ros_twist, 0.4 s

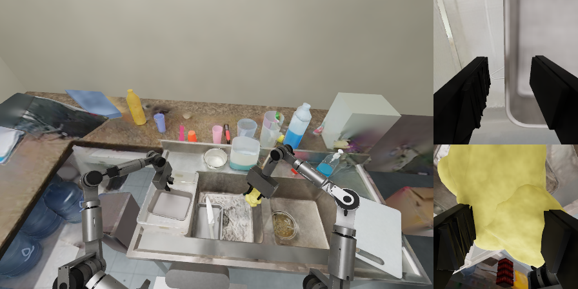R 428 -210 238, -14 18 -97, -68 -73 -4, 47. L 539 277 86, 1 -14 -99, -99 12 -3, 38. Camera -64 -42 1123, 69 4 -73, 8 -100 2

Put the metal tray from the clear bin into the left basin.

right_twist: {linear: {x: 0.000, y: 0.000, z: 0.000}, angular: {x: 0.00, y: 0.00, z: 0.00}}
right_gripper: {position: 0.007}
left_twist: {linear: {x: 0.002, y: 0.007, z: -0.075}, angular: {x: -0.01, y: 0.00, z: 0.02}}
left_gripper: {position: 0.000}
